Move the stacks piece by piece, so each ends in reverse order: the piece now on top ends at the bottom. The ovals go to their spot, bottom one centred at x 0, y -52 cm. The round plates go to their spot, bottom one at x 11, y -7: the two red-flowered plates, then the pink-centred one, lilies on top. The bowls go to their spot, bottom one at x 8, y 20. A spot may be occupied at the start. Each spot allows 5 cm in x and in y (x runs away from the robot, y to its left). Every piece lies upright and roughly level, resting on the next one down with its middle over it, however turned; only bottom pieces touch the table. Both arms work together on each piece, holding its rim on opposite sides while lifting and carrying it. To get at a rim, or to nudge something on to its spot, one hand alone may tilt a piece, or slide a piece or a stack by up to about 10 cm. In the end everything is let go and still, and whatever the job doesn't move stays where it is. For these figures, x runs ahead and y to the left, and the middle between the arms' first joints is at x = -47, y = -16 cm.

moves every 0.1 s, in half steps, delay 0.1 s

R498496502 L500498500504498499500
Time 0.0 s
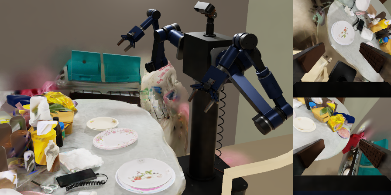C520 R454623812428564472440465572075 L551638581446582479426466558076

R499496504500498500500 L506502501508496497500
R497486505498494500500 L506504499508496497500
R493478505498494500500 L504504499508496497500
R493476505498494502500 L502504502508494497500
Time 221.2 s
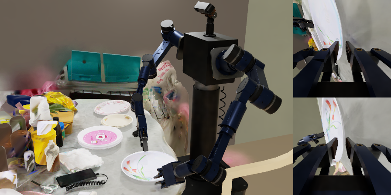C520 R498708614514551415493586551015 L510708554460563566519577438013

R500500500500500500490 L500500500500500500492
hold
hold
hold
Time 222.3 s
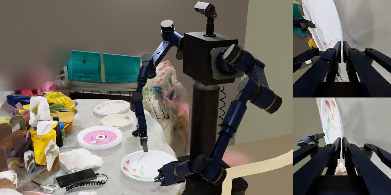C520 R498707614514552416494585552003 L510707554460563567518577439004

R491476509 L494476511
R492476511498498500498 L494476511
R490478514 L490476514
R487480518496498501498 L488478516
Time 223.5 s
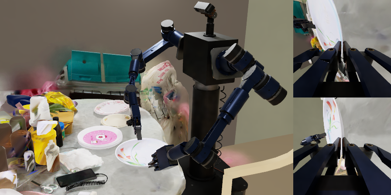C520 R490695624515547413493588546003 L503696565459563566519577439004

R483498523498498498497 L485494522
R481496523 L485494522
R483498523498500500497 L485496522
R483500523496500501497 L485498522498500502497
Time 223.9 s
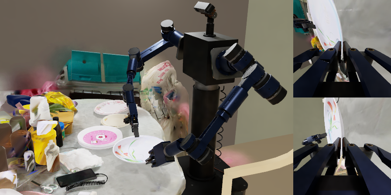C520 R486695629516546412494589545003 L500695570459563566520577439004

R483500523 L485500522
R483500523498498498497 L485498522
R483500523 L483498523500500500497
R481500523498500500497 L485500524
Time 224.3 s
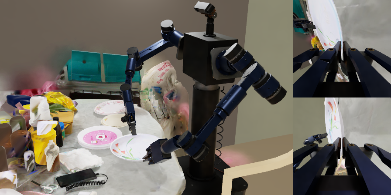C520 R482695634517544412494590543003 L497695574459563566520576439004

R483500523 L485500522498498500497
R483502523498498500497 L483500523
R481500521 L483498525
R481500521498500500497 L485498522
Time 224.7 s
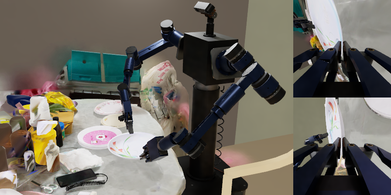C520 R479695638517543411494590542003 L494695579458564564521576438004

R483500523496500501497 L485498520
R483500523 L483500521
R483500521 L483500523
R481500521498498500497 L483500523
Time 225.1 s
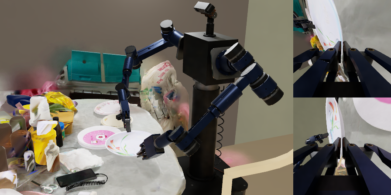C520 R476695642518541411494591541004 L491695583458564565521576438004

R481500521 L483500523500498500497
R481502521 L483500523
R481500521 L483498521
R481500521500498500497 L483498521
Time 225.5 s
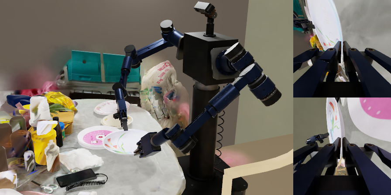C520 R472695647518540410494592540004 L487695588458564564522576438004

R481500521 L483500521
R479500521 L483500521498500500497
R481500521 L483500523
R481500519 L483498523
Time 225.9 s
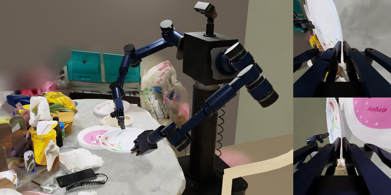C520 R468695651519540410494592540004 L483695592458564564522575438004

R481500519498498500497 L481498521
R481500519 L481500521500498500497
R479502519 L481500521
R479500519 L483500521
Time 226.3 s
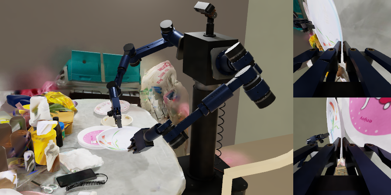C520 R463695655520540410493592539004 L480695596457565563523575438004

R479500521502498500497 L483500521
R479500519 L481498521
R478500517 L481498519
R479500519 L481500519498500500497
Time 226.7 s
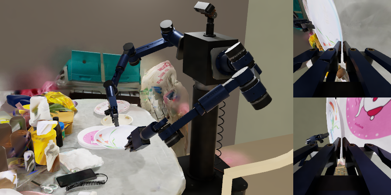C520 R459695659521540411493592540004 L476695600457565563523575438004

R479500519502498502497 L481500521
R479500519 L481498521
R478500517 L481500519500498500497
R478500517 L481500519
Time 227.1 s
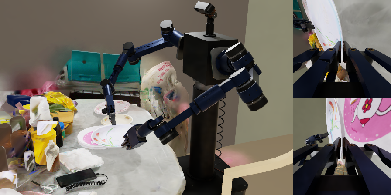C520 R455695663521541411493591541004 L472695604457565562524575438004

R478500517502498502497 L481500519
R478500517 L481500519
R478500517 L481498519
R478500517502500502497 L479498519
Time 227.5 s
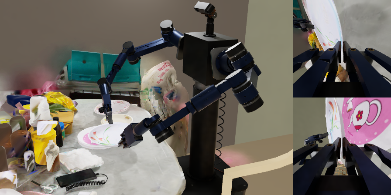C520 R450695667522542412492591541004 L468695608456565562525575438004

R478500517 L479500519
R476500518502498502497 L481500519498498500497
R476500518 L481500519
R476500518502500502497 L481498519
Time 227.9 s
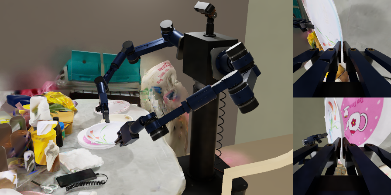C520 R446695671522544413491590543004 L463695612456566561525574438004

R478500517504500501497 L479500519
R478500517 L479500519
R478500515502498502497 L480500517
R478500515 L480500517
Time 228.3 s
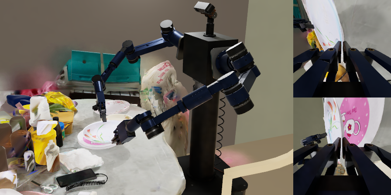C520 R441695675523546414490589545003 L458695617456566561526574438004

R478500515502498502497 L478500517500498502497
R478502517 L478500517
R478502515504500499497 L480502517
R478504515 L479502519
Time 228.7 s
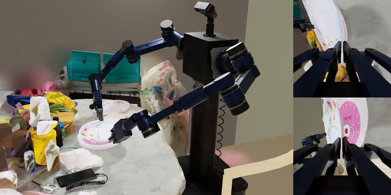C520 R436695678523548415489588546003 L455695620455565561526575439004

R480504515502498502498 L478502517
R480508515 L480508517
R480512513502498502498 L482512517
R482512513504498501498 L484512515
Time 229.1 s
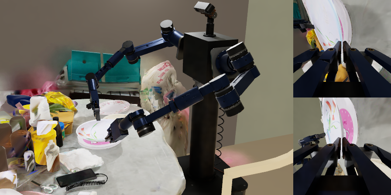C520 R431697682523550416488587548003 L450696624455565561526575439004

R491516507 L489514510
R498518502 L495518505
R500516500 L498518502
R498514500 L498516502
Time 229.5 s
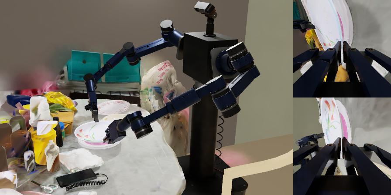C520 R429700683523551417488586550003 L448699625454565560525575439004

R500510500 L498510500
R500508500 L498508502
R500504500500500500514 L500504502500498500514
R502498500500500500511 L500500500500500500510
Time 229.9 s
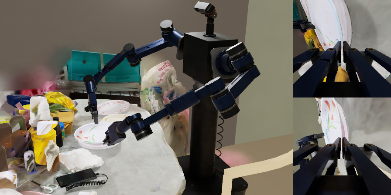C520 R429702683523551417487586550003 L448701625454565560526575439004

R502496500500500500509 L500496500498502500508
R498496500 L500496500
R499494504 L502494498
R499494508 L503494495
